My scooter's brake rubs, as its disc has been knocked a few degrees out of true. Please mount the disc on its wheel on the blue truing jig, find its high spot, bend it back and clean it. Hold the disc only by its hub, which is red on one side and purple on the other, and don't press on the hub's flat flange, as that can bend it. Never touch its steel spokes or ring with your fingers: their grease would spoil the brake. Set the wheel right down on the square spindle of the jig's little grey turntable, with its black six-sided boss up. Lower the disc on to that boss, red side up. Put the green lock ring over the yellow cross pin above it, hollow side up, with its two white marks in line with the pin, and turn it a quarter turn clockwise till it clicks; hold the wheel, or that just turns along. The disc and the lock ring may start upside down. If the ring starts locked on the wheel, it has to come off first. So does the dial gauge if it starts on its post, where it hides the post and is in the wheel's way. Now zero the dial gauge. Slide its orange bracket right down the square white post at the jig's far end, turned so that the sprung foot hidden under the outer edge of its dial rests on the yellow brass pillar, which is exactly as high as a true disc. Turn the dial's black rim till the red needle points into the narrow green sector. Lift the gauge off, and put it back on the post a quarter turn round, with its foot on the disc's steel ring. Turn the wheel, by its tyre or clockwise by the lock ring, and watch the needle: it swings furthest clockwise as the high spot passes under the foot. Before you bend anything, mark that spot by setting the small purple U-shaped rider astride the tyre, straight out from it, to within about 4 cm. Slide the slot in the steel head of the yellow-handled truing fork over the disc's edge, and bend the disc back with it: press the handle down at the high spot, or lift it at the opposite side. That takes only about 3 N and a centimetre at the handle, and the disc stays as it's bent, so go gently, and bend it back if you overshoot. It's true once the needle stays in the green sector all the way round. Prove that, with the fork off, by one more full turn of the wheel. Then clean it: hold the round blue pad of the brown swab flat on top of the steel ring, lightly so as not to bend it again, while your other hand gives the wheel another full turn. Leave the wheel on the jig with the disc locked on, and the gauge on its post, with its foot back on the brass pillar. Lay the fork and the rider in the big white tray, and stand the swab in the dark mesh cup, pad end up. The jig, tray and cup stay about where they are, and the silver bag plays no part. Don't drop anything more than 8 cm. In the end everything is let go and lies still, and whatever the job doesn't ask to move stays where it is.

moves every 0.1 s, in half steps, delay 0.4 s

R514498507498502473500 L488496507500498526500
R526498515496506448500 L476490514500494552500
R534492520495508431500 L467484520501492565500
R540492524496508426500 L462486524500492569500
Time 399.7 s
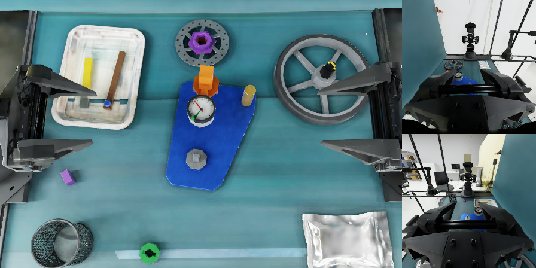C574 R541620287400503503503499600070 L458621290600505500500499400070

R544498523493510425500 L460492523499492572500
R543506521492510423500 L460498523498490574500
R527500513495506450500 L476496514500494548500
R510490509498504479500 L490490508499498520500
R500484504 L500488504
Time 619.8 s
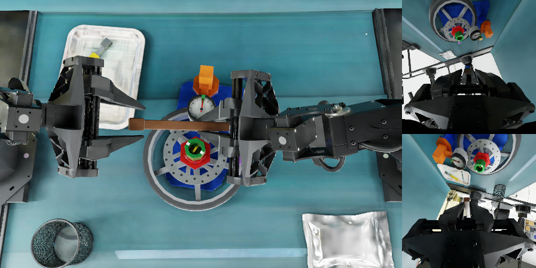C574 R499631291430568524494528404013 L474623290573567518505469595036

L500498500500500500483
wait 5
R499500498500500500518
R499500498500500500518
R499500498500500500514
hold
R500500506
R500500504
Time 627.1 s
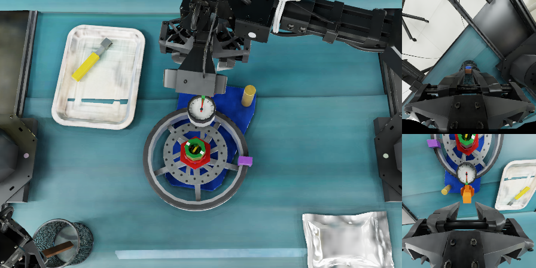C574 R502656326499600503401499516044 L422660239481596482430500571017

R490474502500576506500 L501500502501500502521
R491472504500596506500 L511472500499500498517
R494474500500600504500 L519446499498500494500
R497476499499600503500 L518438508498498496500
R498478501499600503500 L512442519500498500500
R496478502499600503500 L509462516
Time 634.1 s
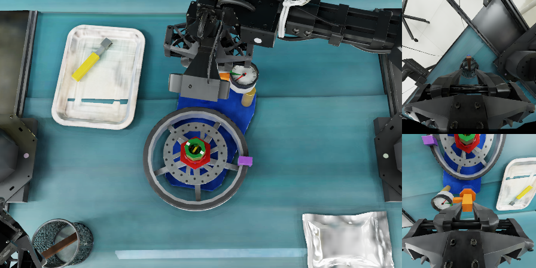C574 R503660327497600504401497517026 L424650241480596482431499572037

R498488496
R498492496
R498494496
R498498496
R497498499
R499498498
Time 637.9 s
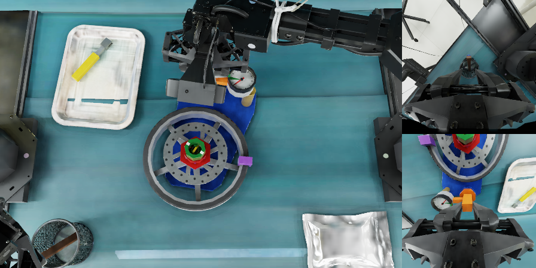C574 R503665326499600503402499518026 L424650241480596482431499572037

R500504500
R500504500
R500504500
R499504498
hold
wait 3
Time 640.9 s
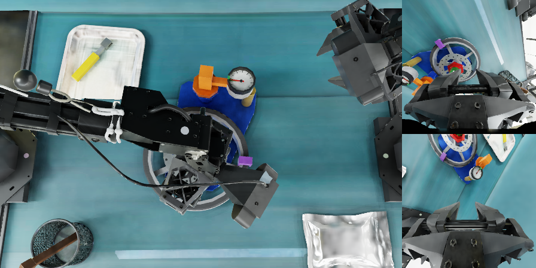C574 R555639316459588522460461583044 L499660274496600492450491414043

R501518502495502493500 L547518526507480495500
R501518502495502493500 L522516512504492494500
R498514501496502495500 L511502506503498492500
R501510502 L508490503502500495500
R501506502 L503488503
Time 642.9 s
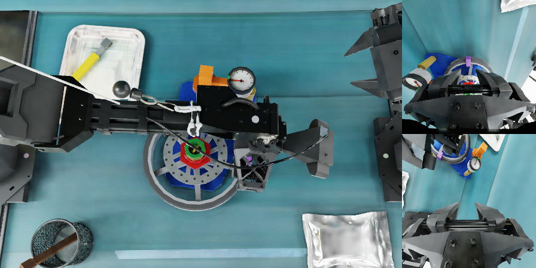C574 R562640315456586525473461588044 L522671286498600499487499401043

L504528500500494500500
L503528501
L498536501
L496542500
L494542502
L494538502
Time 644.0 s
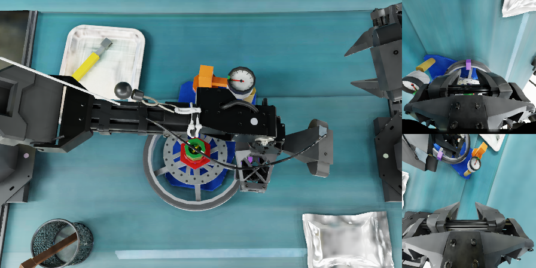C574 R562640315456586525473461588044 L523673286502600499490499401043

L492538501500500506500
L493534503501500508500
L492532501501500508500
L493530503500500506500
L494532500499500507500
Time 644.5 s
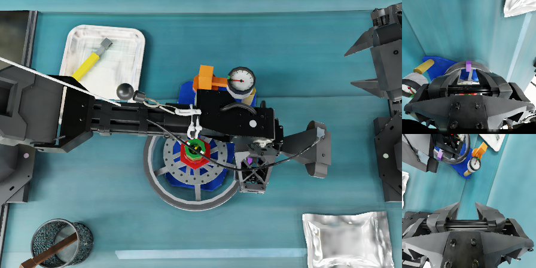C574 R562640315456586525473461588044 L523676286502600499490499401043

L496526500
L496516500
L498506501
hold
hold
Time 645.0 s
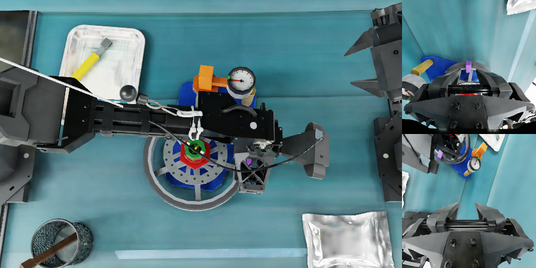C574 R562640315456586525473461588044 L523678286500600499490499401043

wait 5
L502500499502500499460
L501500502502500499460
L500500500500500500471
L502498499499500498485
L502500499499500498485
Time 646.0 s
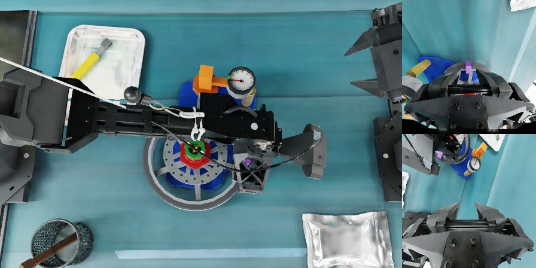C574 R562640315456586525473461588044 L522680286499600499490499400036

L502498499500500500485
L506466500501500497490
L511430500500500496490
L489416505499502498490
L468414511500504500490
L442404522500506500490
L425394533499508498490
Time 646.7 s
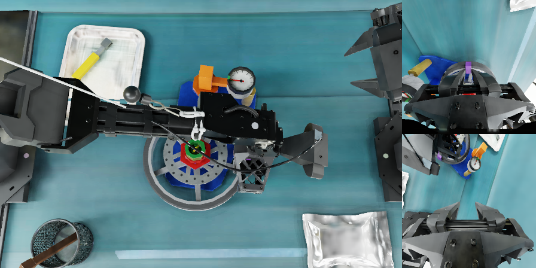C574 R562640315456586525473461588044 L522678286498600499490499400015

L420410537499506498490
L420432537499506498490
L422448532500506500490
L422472532
L422492532499504498490
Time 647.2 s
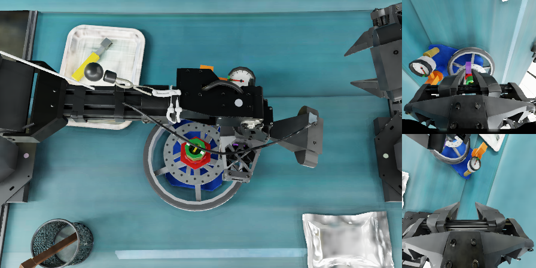C574 R562640315456586525473461588044 L513661290498600499486499401015

L420508533
L423518534502502499490
L424526531
L425532529
L447522519
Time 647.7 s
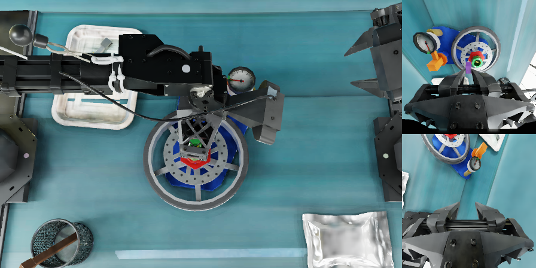C574 R562640315456586525473461588044 L499654296498600499483499402015

L448524521
L440530523
L430538529
L451526522
L448528521
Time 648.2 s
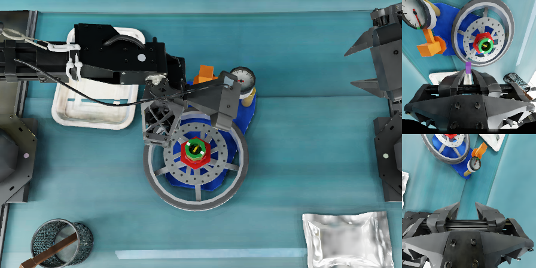C574 R562640315456586525473461588044 L484659303499600500482499402015

L439534521498498501490
L426540526
L447528519
L447530519499496503490
L439536519499496503490
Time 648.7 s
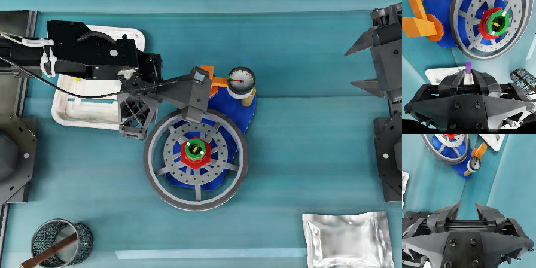C574 R562640315456586525473461588044 L472666308499600500482500402015

L426542526499494503490
L447532518499494503490
L450532514498494505490
L450536514498496505490
L448538515498494505490
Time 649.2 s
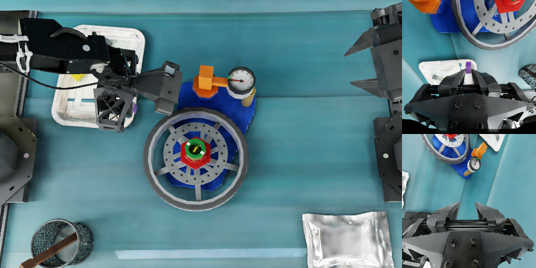C574 R562640315456586525473461588044 L460672314500600500485500401015

L463536509
L477538501
L486538497
L487540495
L487538495498502505490
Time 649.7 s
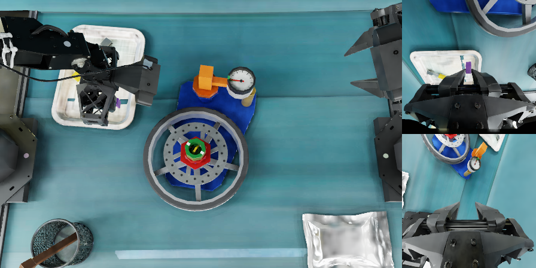C574 R562640315456586525473461588044 L451677318500600500489500401015

L484530493496500506490
L484530493496500506490
L485532495497500508490
L486534493497500508490
L486532493497502508490
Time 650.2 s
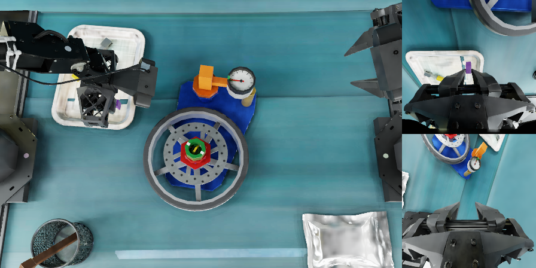C574 R562640315456586525473461588044 L450682319502600500490501400015

L484528493497500508490
L484522493497500508490
L484518493496500506490
L484518492496502506490
L484518493497502508490
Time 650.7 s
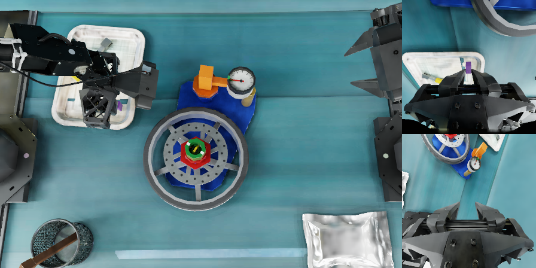C574 R562640315456586525473461588044 L451685319501600500490500400015

L486516493499500507490
L490512496
L494508496
L496504495
L498502496
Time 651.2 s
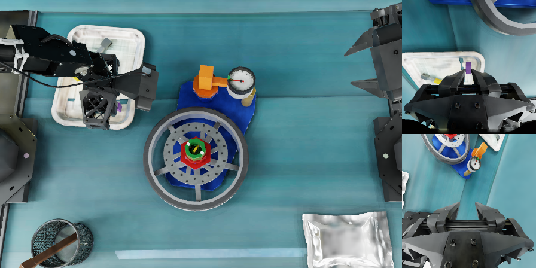C574 R562640315456586525473461588044 L450686319500600500490500401015

hold
hold
hold
hold
hold
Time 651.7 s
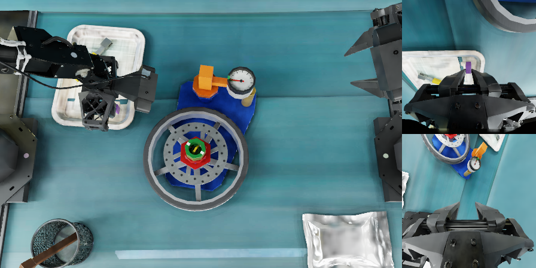C574 R562640315456586525473461588044 L449687318499600499490499401015

hold
L500500500500500500517
L501500502500500500517
L500500500500500500514
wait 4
L508464503501500497500
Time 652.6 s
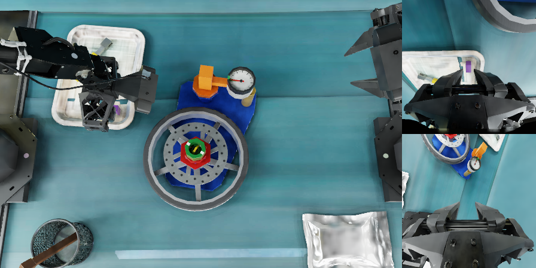C574 R562640315456586525473461588044 L449687318498600499490499401031

L515430509500500496500
L509402505501500493500
L497394499501500493500
L474392489501500497500
L458388483500500500500
L471424486
L490460496
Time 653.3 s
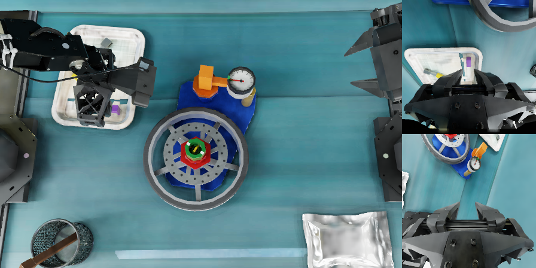C574 R562640315456586525473461588044 L448677318498600499490499401031

L503484501
L508488503
L508488503
L508488503
L505492502
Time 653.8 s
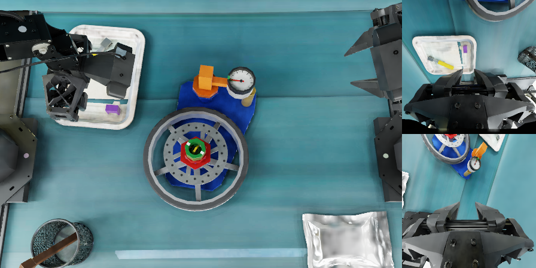C574 R562640315456586525473461588044 L442662315497600499490498401031

L503496503
hold
hold
hold
hold
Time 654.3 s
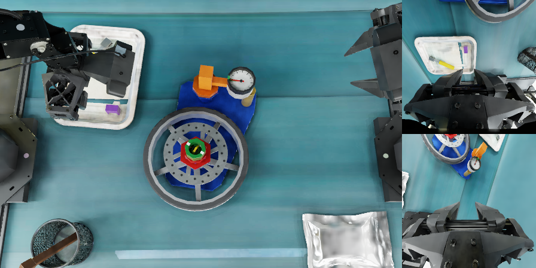C574 R562640315456586525473461588044 L443661315498600499490499401031

hold
hold
hold
hold
hold
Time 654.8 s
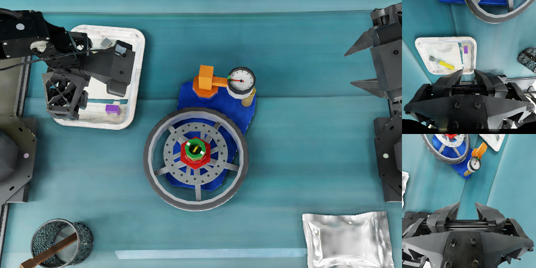C574 R562640315456586525473461588044 L443661315498600499490499401031

hold
hold
hold
hold
hold
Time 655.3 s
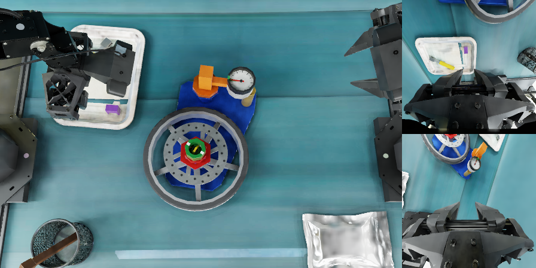C574 R562640315456586525473461588044 L443661315498600499490499401031

done
